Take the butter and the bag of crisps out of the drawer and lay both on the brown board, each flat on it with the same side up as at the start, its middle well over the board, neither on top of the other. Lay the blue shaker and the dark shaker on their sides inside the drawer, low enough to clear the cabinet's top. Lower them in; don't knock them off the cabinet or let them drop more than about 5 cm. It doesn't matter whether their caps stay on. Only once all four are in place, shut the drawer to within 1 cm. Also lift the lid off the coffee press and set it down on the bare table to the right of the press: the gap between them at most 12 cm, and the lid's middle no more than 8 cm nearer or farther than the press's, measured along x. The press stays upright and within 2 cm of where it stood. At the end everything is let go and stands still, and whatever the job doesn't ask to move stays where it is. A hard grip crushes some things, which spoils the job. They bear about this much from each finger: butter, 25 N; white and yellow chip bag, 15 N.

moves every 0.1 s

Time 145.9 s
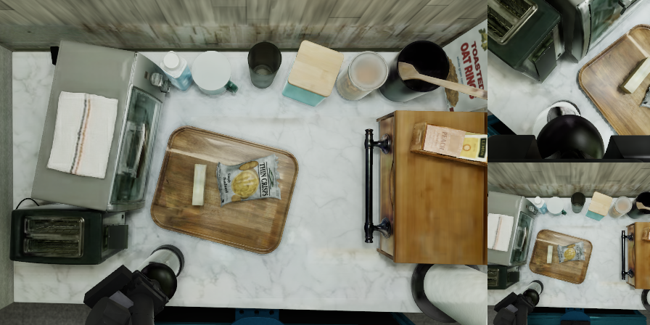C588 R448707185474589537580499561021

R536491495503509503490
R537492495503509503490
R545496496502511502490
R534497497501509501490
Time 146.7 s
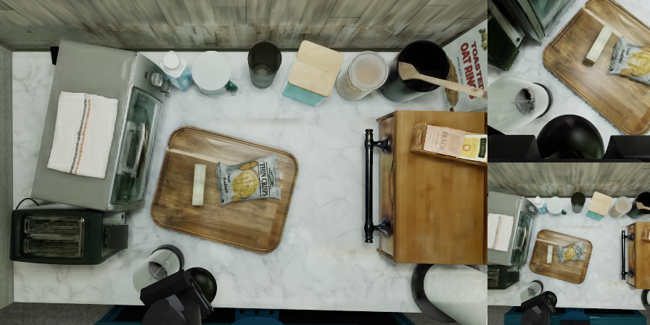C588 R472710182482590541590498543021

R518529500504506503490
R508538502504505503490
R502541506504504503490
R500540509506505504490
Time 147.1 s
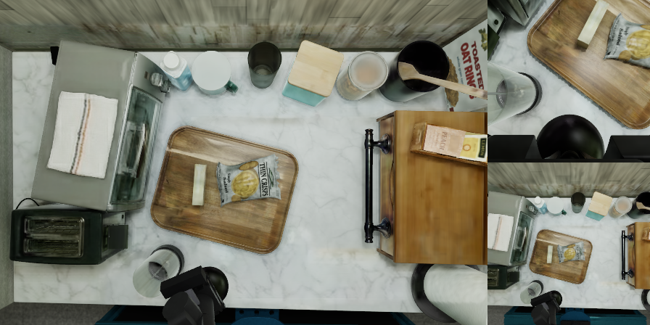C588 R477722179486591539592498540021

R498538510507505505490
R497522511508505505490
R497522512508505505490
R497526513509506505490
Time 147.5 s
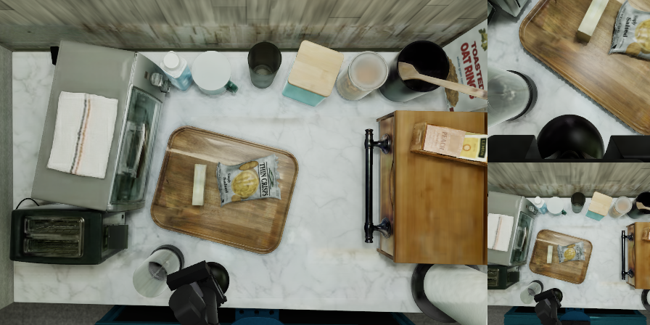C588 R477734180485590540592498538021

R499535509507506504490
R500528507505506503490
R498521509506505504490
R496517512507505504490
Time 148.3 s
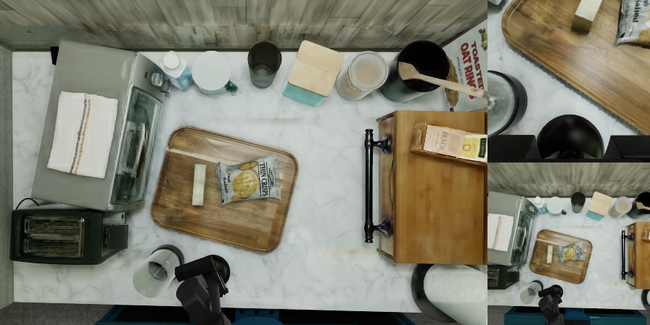C588 R477749181485589543594499534021

R501512504503504501490
R501512504503504501490
R502513503502504501490
R502514502502504501490
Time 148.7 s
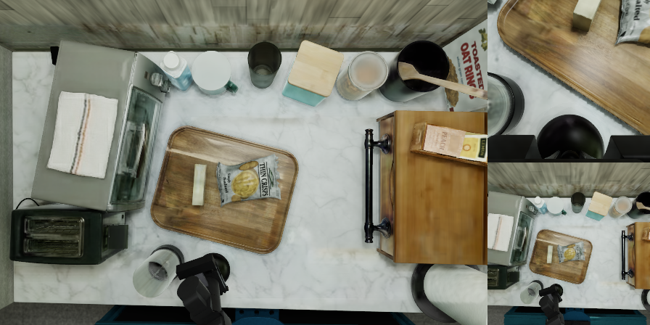C588 R476752181486588544594499533021

R502510501502503501490
R502507501502503501490
R501504502502503501490
R501504502502503501490
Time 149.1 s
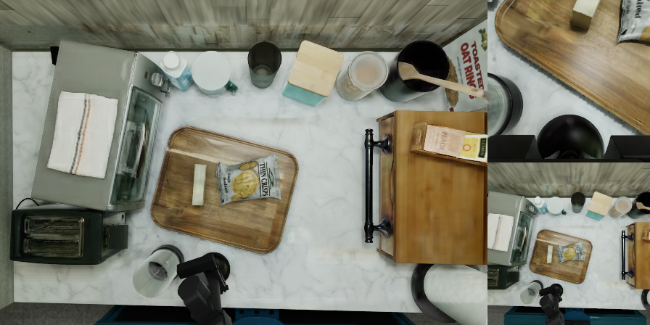C588 R476753182486588545595499533021

R502504501501503501490
R502504500
R502504500
R502502500
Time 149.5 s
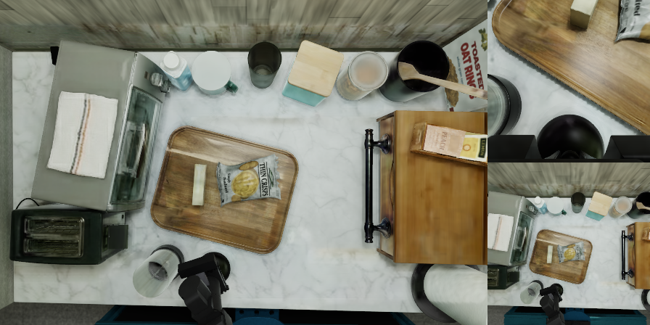C588 R477754182486588546595499531021

hold
hold
hold
R500499500500500500527
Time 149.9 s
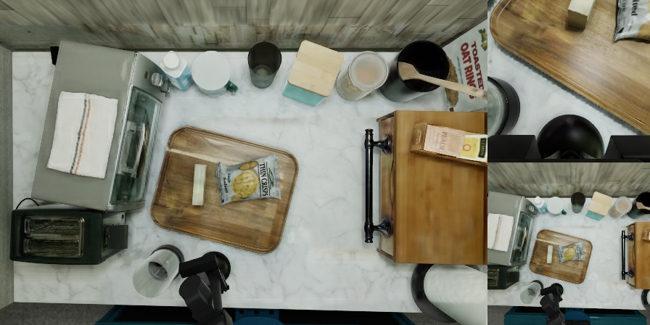C588 R477754182486588546595499530023

R500498500500500500527
R500498499500500500521
R500498499
R500482499
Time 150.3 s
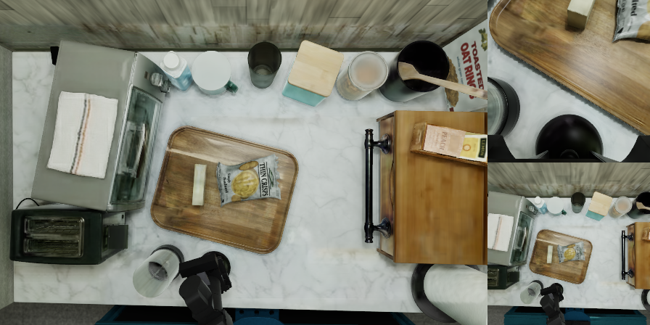C588 R477754182486588546595499530048

R500465499
R501450498
R501441499
R505443493
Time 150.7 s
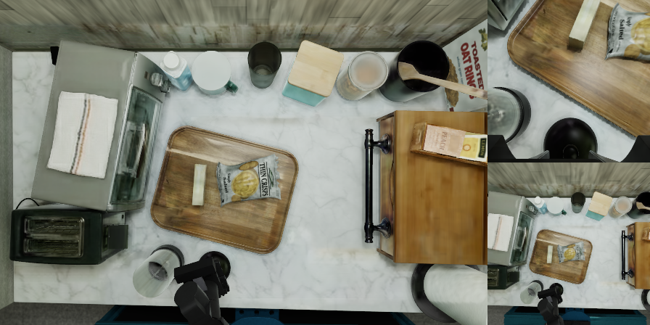C588 R476740184484585550595500530048

R509449487496499498500
R510469484495499497500
R509485485495499497500
R507498486494499497500
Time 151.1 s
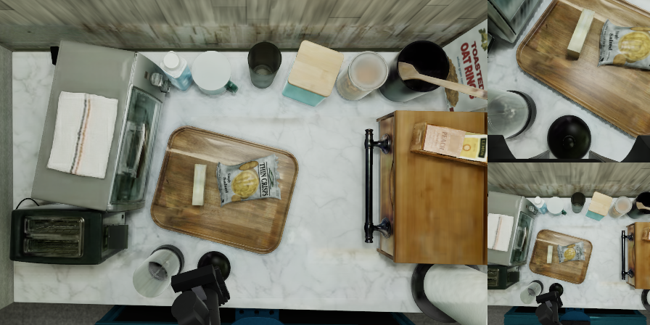C588 R477730183485586549596500529048

R505499489495499497500
R503498493497498498500
R502497495
R500496498
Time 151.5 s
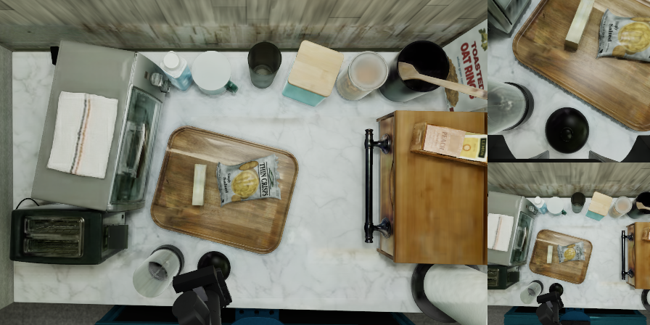C588 R478730181487588546596499529048

R499496499
R499497500
hold
hold
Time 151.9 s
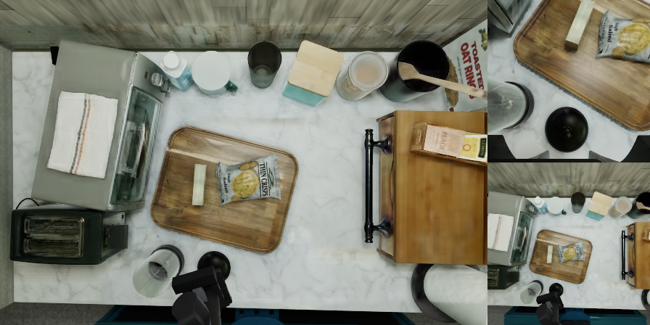C588 R478729181487588546595499530048

hold
hold
hold
hold
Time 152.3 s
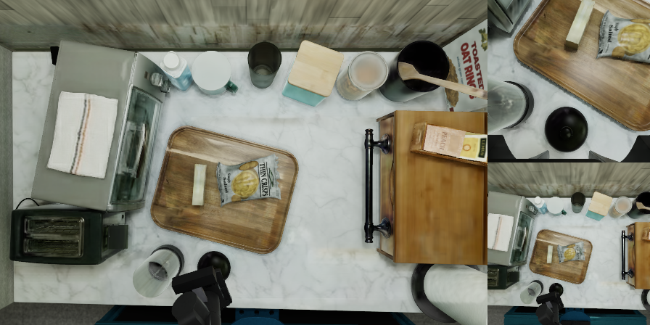C588 R479729181487588546595498530048

hold
hold
hold
hold
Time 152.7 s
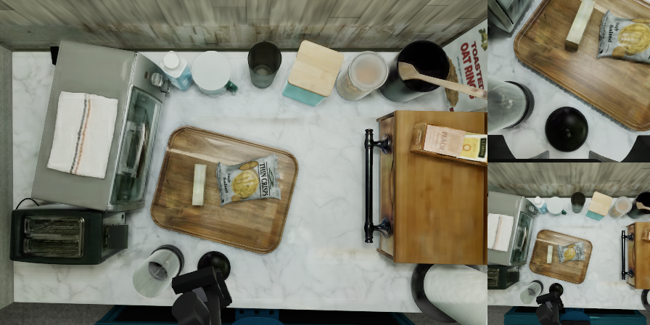C588 R478729181487588546595499530048

hold
hold
hold
hold
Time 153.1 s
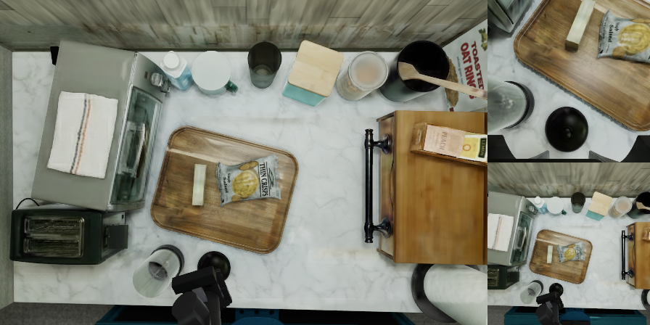C588 R478729181487588546595499530048

done
